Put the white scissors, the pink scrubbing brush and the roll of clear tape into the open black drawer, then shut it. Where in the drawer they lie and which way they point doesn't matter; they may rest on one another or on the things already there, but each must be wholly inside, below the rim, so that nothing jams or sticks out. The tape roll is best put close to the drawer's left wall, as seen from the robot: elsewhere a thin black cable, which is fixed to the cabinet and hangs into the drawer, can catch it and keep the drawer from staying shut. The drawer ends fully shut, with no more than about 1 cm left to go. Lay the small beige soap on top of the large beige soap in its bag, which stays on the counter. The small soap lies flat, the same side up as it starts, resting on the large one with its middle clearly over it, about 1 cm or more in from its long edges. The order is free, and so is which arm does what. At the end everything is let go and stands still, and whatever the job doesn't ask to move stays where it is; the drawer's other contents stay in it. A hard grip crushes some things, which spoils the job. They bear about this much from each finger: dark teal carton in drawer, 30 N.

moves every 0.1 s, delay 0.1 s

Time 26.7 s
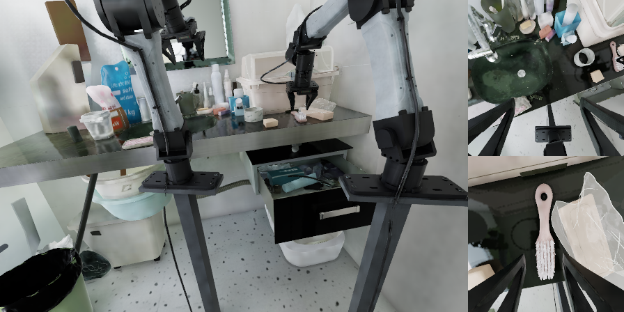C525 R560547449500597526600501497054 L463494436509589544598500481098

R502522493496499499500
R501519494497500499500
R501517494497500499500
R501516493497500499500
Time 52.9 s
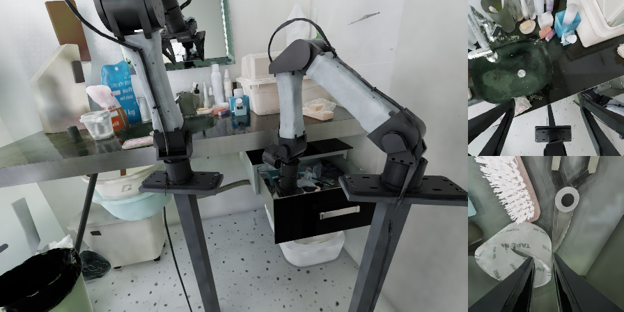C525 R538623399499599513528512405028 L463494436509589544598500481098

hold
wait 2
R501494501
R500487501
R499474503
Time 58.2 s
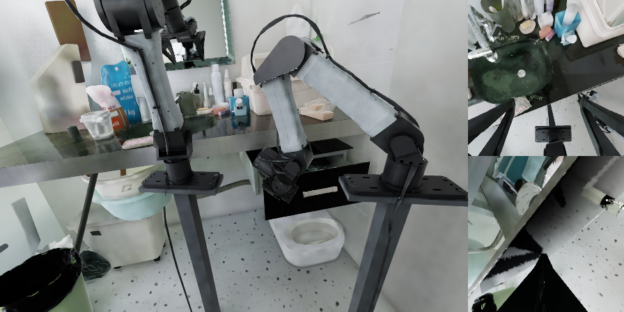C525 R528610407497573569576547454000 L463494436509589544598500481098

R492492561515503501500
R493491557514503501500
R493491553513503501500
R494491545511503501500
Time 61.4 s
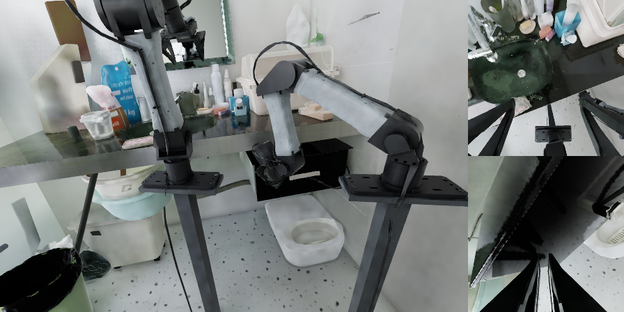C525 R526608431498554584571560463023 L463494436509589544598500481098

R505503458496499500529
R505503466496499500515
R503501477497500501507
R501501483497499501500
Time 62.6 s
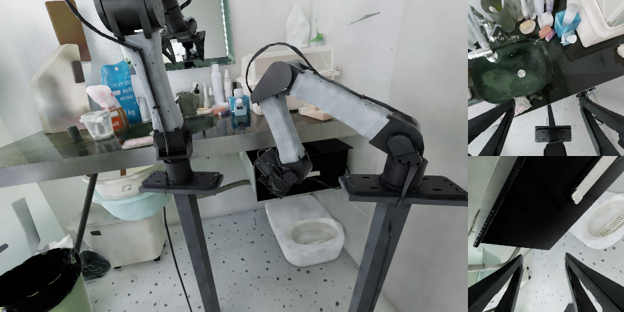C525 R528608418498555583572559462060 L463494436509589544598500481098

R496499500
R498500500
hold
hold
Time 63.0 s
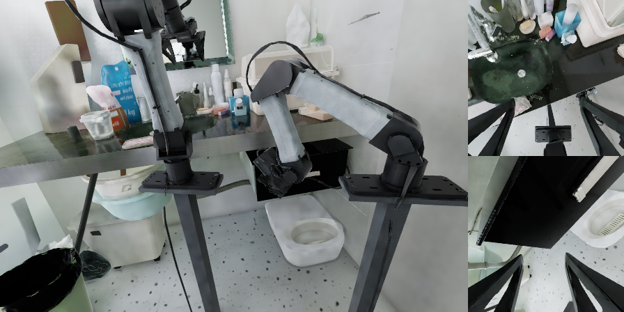C525 R527608418497556583571559463060 L463494436509589544598500481098

hold
hold
hold
hold
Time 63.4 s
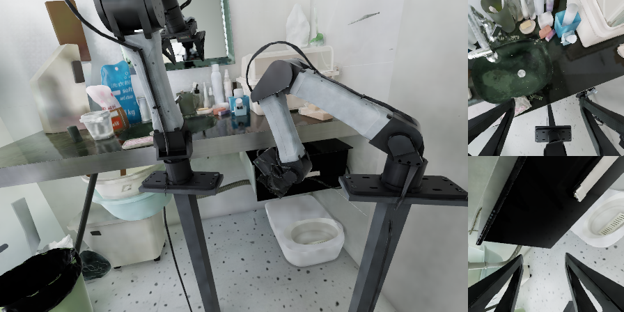C525 R527608418497556583571560463060 L463494436509589544598500481098

hold
hold
hold
hold
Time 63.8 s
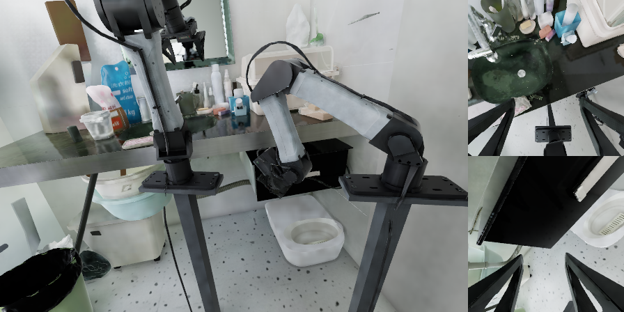C525 R527608418497556583571560463060 L463494436509589544598500481098

hold
hold
hold
hold
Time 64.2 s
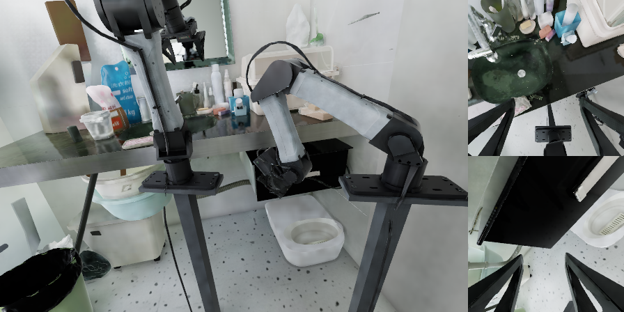C525 R527608418497556583571560463060 L463494436509589544598500481098

done
